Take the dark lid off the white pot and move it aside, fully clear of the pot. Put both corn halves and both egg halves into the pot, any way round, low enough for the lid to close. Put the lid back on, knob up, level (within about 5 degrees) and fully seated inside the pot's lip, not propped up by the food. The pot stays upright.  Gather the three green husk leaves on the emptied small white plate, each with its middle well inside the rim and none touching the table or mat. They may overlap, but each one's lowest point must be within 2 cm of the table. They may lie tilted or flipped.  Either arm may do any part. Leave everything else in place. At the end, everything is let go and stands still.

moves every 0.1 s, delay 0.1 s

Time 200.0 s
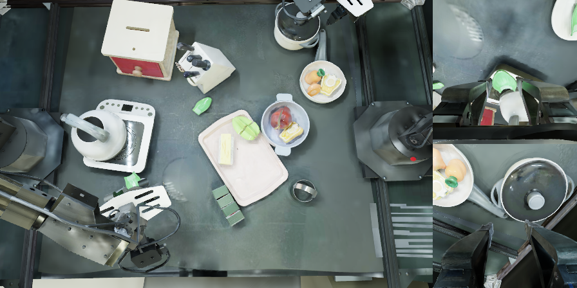C579 R564646356498600503445496584036 L456656257485592538591498541031

L473492465495492498490
L472493466495492498490
L472493466495492498490
L471494467494492498490
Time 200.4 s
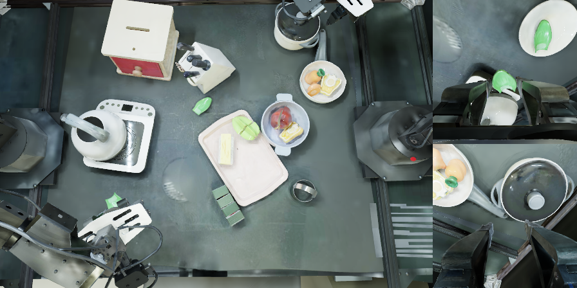C579 R564646356498600503445496584036 L447655245483593531586498552031

L471495467494493498490
L481496477496496498490
L483500480496495499490
L483503480496494499490
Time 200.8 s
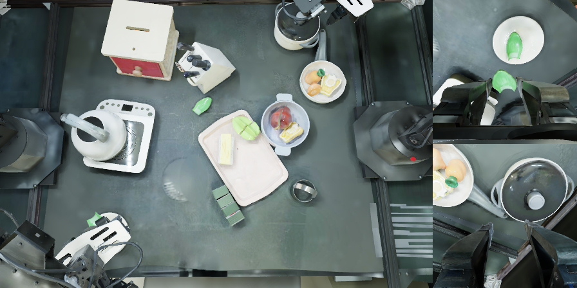C579 R564646356498600503445496584036 L440654236482595526581499559031

L484504481495493498490
L488502485496497499490
L492505490498499499490
L494507493499499499490
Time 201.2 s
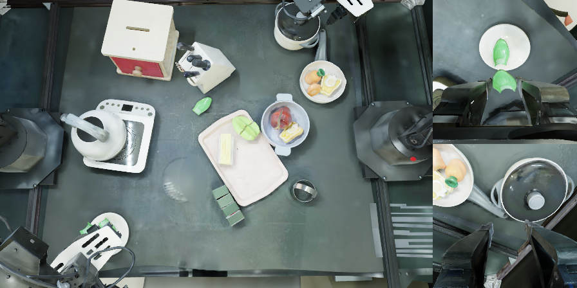C579 R564646356498600503445496584036 L436656231481596521576500565031

L494508494
L494509494499500500490
L495509495
L494510495499500501490
